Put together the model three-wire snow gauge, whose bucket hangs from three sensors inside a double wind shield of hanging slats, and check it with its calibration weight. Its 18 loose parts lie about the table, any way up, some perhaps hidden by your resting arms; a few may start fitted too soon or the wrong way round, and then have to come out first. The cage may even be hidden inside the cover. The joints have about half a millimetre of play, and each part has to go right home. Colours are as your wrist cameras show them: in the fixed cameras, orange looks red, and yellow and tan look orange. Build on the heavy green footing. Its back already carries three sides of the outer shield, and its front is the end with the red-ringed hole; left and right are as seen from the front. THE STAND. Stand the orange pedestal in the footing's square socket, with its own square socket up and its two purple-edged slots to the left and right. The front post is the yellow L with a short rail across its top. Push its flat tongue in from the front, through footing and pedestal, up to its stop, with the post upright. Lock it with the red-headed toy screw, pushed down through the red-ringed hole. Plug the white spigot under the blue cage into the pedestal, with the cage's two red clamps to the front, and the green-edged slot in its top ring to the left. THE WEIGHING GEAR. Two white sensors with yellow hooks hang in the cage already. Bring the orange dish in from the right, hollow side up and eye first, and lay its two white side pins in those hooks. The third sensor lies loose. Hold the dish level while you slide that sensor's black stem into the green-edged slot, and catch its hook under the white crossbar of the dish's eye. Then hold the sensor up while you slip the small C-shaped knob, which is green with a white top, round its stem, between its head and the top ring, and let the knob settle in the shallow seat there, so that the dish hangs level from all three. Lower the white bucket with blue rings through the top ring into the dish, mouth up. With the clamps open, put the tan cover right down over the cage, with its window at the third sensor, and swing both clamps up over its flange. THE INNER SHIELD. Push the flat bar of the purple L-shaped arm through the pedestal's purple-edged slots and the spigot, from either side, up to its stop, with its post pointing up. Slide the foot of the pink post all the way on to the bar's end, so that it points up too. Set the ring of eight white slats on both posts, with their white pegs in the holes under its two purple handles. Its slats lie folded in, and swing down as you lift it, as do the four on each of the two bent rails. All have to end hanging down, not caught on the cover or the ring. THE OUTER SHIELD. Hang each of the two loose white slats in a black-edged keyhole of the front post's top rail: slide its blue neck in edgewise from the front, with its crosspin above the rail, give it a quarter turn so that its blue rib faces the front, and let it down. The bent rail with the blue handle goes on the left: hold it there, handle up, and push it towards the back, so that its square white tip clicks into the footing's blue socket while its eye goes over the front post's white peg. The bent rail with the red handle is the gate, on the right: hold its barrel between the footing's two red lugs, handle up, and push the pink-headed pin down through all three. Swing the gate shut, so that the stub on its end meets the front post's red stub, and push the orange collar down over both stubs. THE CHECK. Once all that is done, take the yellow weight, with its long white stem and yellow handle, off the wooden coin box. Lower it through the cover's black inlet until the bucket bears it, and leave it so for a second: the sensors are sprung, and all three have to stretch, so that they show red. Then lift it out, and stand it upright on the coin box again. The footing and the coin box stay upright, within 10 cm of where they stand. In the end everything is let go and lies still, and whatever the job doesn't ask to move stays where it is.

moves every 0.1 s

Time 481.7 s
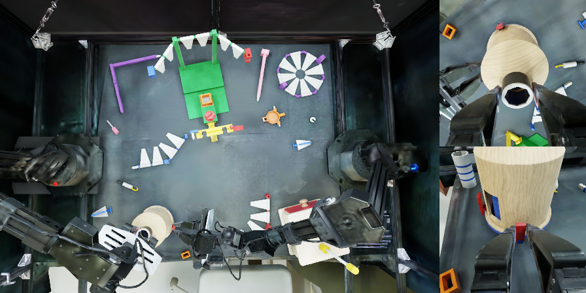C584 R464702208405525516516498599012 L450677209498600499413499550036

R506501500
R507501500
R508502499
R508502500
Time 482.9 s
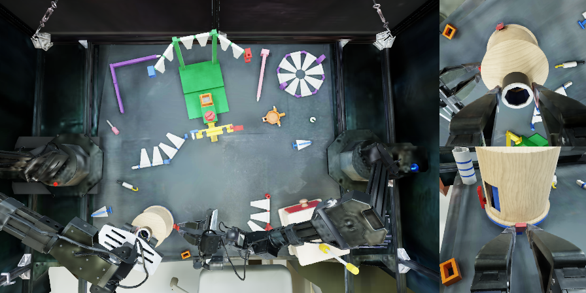C584 R467704207404525516516498599012 L450677209498600499413499550036

R507506500
R507507500
R507507500
R505505500
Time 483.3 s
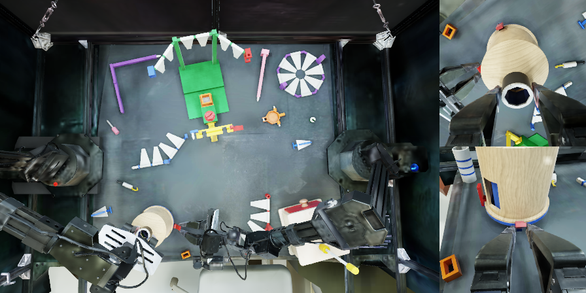C584 R468704207404525516516499599012 L450677209498600499413499550036

R505504500
R505504499
R504504499
R504504500
R503503500
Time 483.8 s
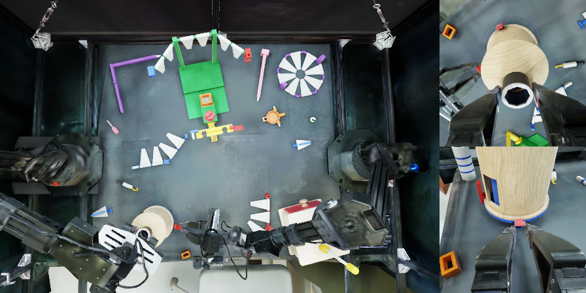C584 R469705207405525516516498599011 L450677209498600499413499550036

R502501500
hold
hold
hold
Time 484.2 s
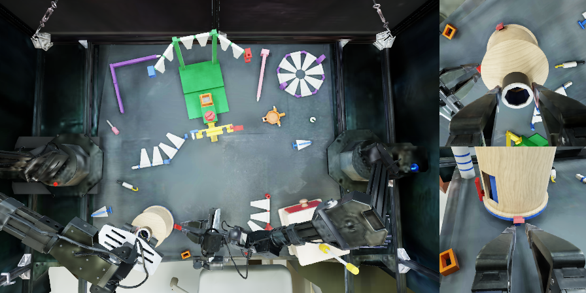C584 R469706207405526516516498599011 L450677209498600499413499550036

R500499499500500500513
R500498499500500500513
R500499499500500500508
hold
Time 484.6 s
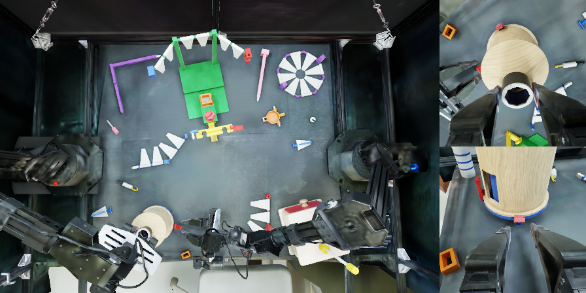C584 R469706207405526516516498599024 L450677209498600499413499550036

R500498500
R500498500
R499498499
R500498500
R500498500
R499498500
R499498500
R499498500
R499498500
R499498500
R499498500
hold
R503497500
R506496499
R508496498
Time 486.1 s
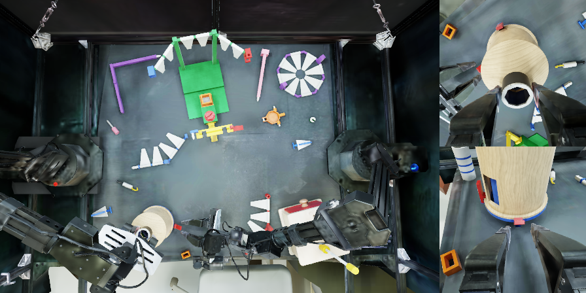C584 R470704207405526516516499599024 L450677209498600499413499550036

R510499498
R509501499
R509501500
R507501499
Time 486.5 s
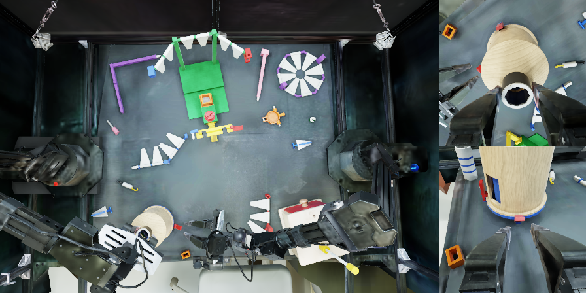C584 R472703207405525516516498599024 L450677209498600499413499550036

R505500499
R503499500
R502499501
R501499501
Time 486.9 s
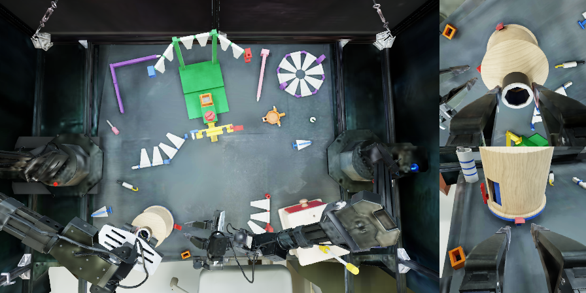C584 R473702206405525516517499599024 L450677209498600499413499550036

R501500501
R501499501
R501499501
R501498501
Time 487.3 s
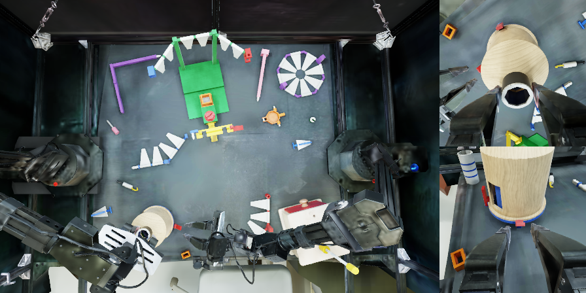C584 R472700206405525516516499599024 L450677209498600499413499550036

R501499501
R501499501
hold
L500500500500492500490
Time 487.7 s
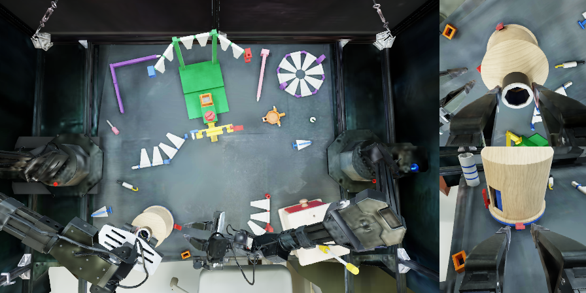C584 R472699206405525516516499599024 L450677210498600499413499548036

R501503501 L500500500500484500490
R501504501 L500500500500479500490
R501503501 L500500500500478500490
R501503501 L501500500500478500490
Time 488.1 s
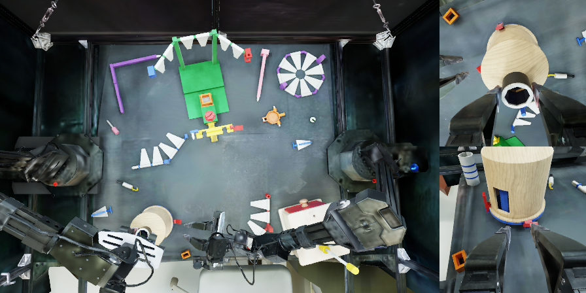C584 R473699206405526516516499599024 L450677210499600498403499525036

R501503501 L501499500500478499490
R500502501 L501500500500478500490
R500502501 L501500499500478500490
L502500499500478500490
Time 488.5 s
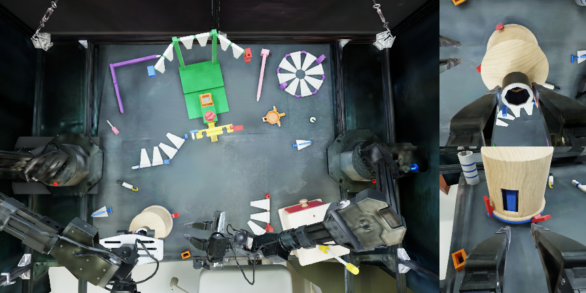C584 R473699206405526516516499599024 L450677210499600498400499497036

L502500499500478500490
L502500500501478500490
L501500500501478500490
L501500500500478500490
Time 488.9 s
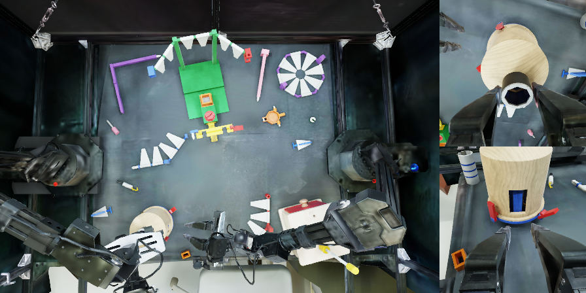C584 R473699206405526516516499599024 L451677209500600498405499469036

L502500500500478499490
L501500500500478500490
L501500500500477500490
L502500500500477500490
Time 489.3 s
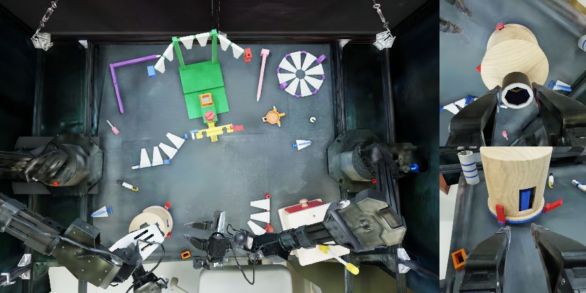C584 R473699206405526516516499599024 L450677209500600499418499443036

L503500500500477500490
L503500501500478499490
L503500501500477500490
L503500501500477500490
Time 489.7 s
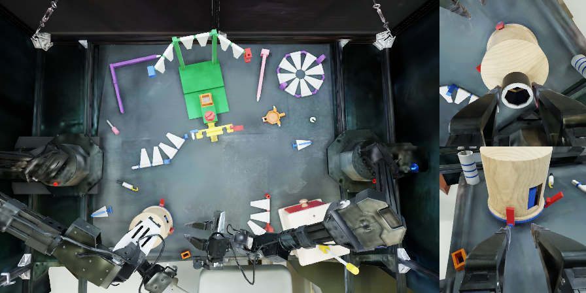C584 R473699206405526516516499599024 L450677210500600499434499425036

L503499501500477499490
L503499501500486499490
L503500501500494499490
L503499500
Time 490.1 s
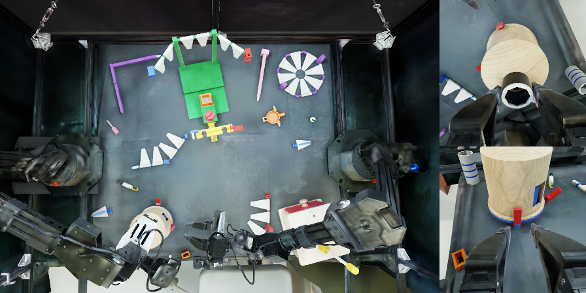C584 R473699206405526516516499599024 L450677210500600499449500414036

L503500500
L503499500
L503499500
L503499500
L502499500
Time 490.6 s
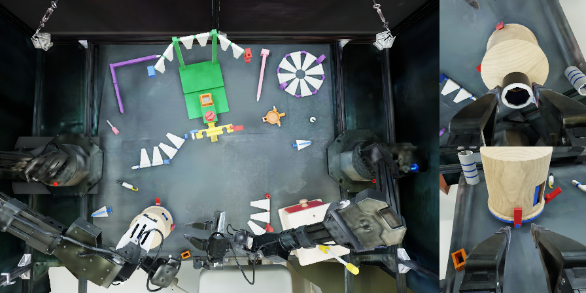C584 R473699206405526516516499599024 L451677210501600499450500413036

L502500500
R496502500 L502499500
R492504501
R489503501
R488501503
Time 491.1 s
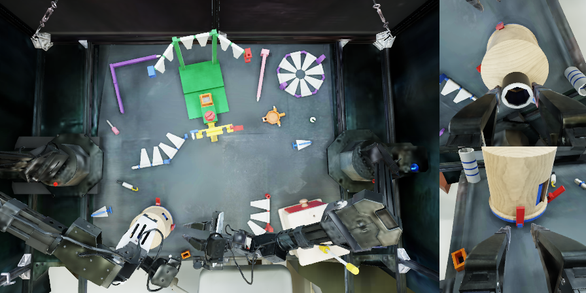C584 R472701206405526516516498599024 L451677210501600499450500413036

R488501504
R488501504
R490500502
R491500502
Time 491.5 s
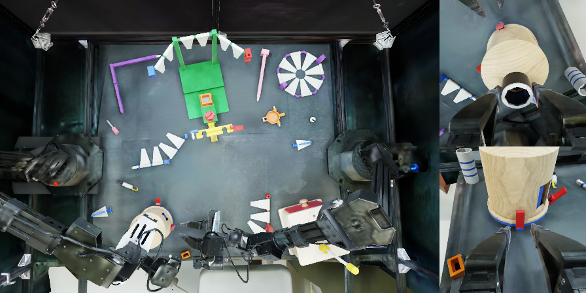C584 R469702206405526516516498599024 L451677210501600499450500413036

R491499502
R491499503
R491500503
R491499503
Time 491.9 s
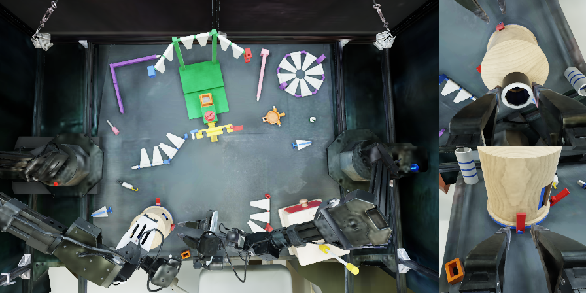C584 R467702206405526516516498599024 L451677210501600499450500413036

R492499503
R492500502
R493499502
R493499503
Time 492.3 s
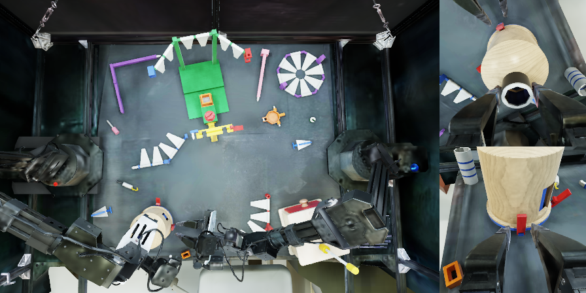C584 R466703206405526516516498599024 L451677210501600499450500413036

R492499503
R491499503
R491499503
R492498503
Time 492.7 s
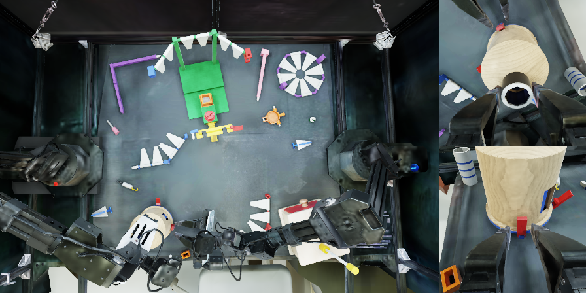C584 R464703207405526516516498599024 L451677210501600499450500413036

R493498502
R494498503
R495498502
R495498503
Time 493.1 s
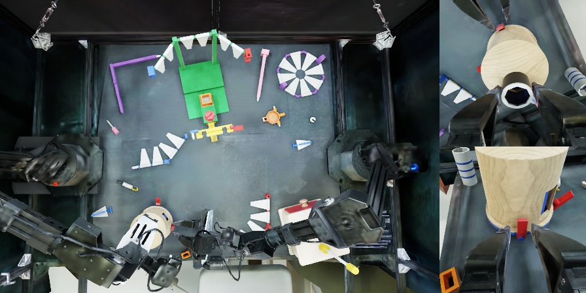C584 R464703207405527516516498599024 L451677210501600499450500413036

R496497502
R496498502
R497498502
R498499501
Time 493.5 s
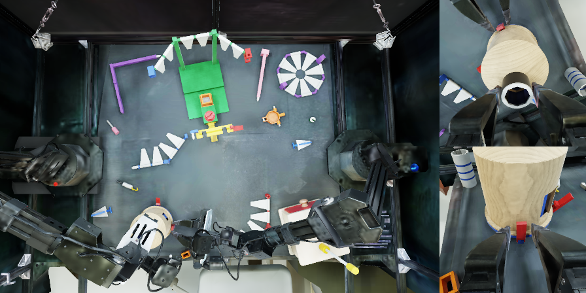C584 R463703207405526516516499599024 L451677210501600499450500413036

hold
hold
hold
R500500500499500501486
R500500500499500501486
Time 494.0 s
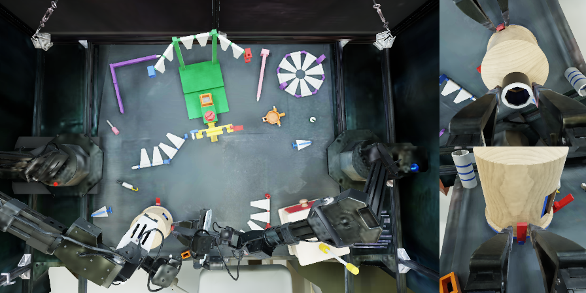C584 R463703207405526516516499599015 L451677210501600499450500413036

R500500500500500500492
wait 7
R502500500
R504500500
R505500500
R507501500500499500500
R506500499
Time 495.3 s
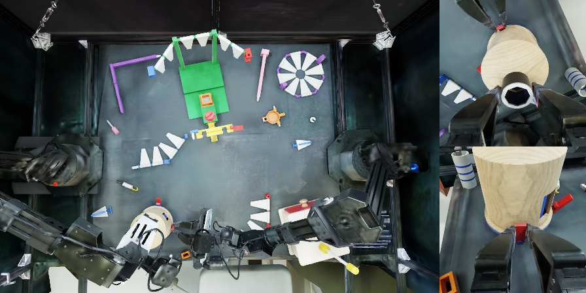C584 R463703207404525515516499599012 L451677210501600499450500413036

R507501499
R507501499
R508502498
R509502498
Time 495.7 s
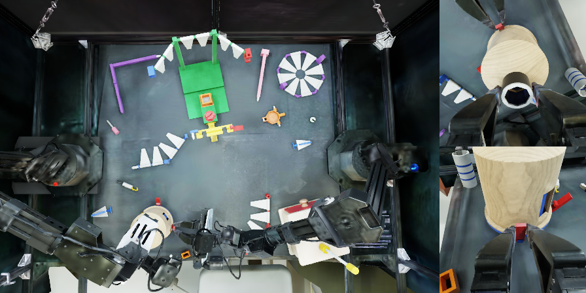C584 R464703207404525515515499599012 L451677210501600499450500413036

R507501498
R507503499
R508504499
R508504498
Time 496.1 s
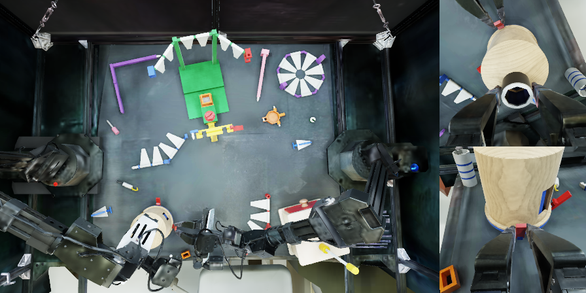C584 R465703207404525515515499599012 L451677210501600499450500413036

R508504498
R508504498
R507505499
R507505499
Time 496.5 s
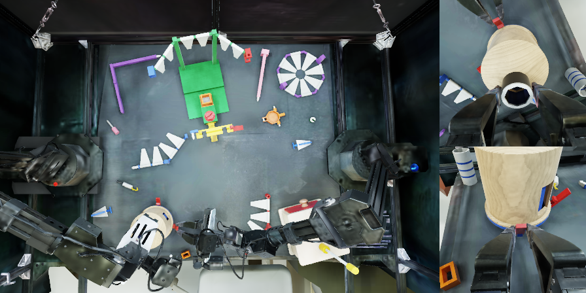C584 R466704207404525515515499599012 L451677210501600499450500413036

R508506498
R508507499
R507507499
R506506499
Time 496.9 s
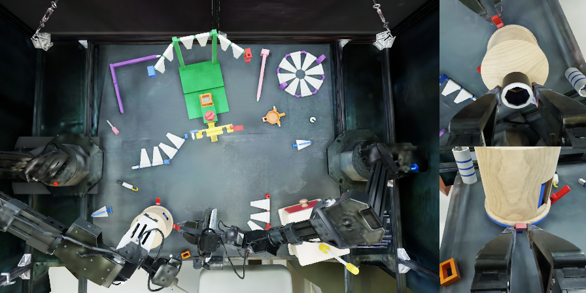C584 R467704207404525515516499599012 L451677210501600499450500413036

R506506499
R505505499
R505505499
R504504499
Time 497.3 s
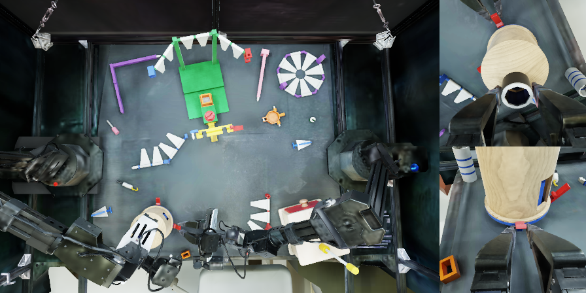C584 R467705207404525515515499599012 L451677210501600499450500413036

R503503499
R502502499
hold
hold
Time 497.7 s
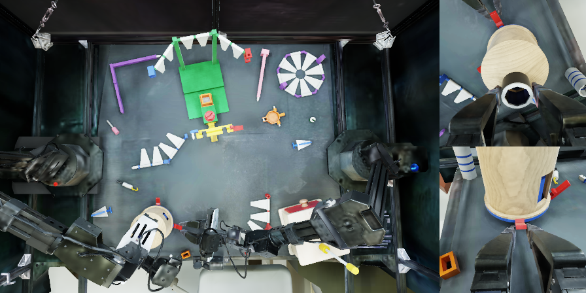C584 R468706207405526515515499599012 L451677210501600499450500413036

R500500500499500500512
R500500500499500501512
R499499500500500501508
hold
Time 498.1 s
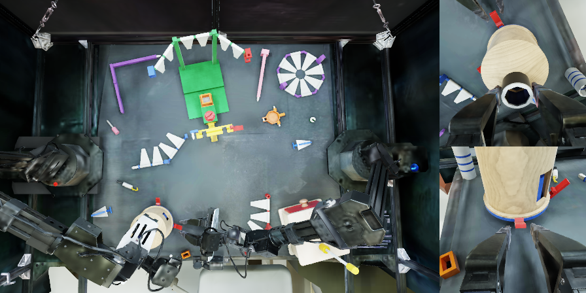C584 R468706207405526515516500599023 L451677210501600499450500413036

R499498499
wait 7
L500497501
L500494500
L500492500
L501490499
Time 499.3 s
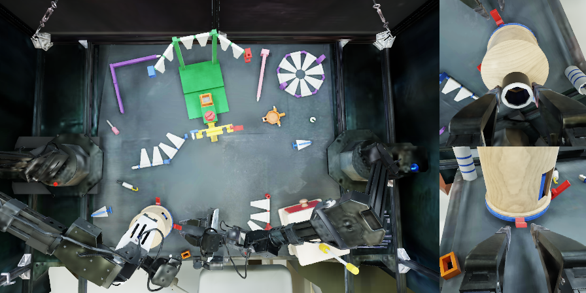C584 R468706207404525515515500599024 L451676210500600500450500413036

L502488499
L501488499
L501487499
L501486499
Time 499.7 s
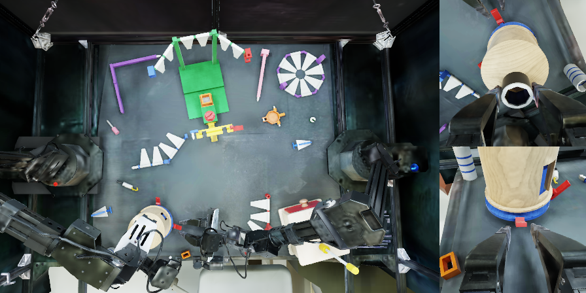C584 R468706207404525515515499599024 L451674210499600500450500413036

L501486499
L501489499
L501491499
L501492499
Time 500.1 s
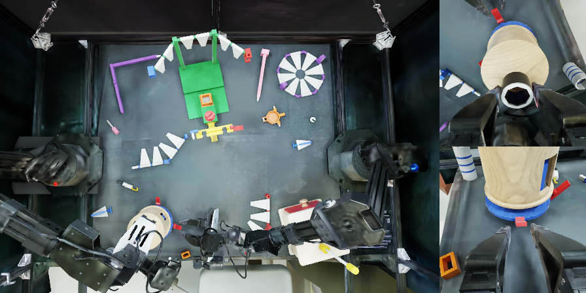C584 R468706207404525515515499599024 L451672210499600500450500413036

L501493499
L501493499
L501495499
L500497500
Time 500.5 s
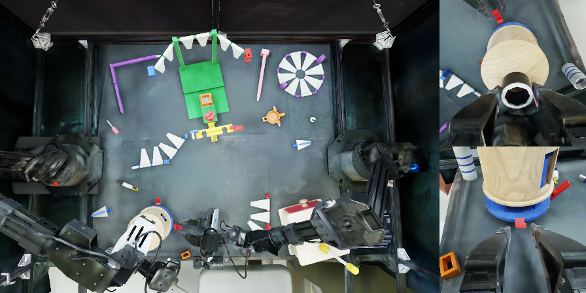C584 R468706207404525515515499599024 L451671210501600499450500413036

hold
hold
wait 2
L500493500
L500485500
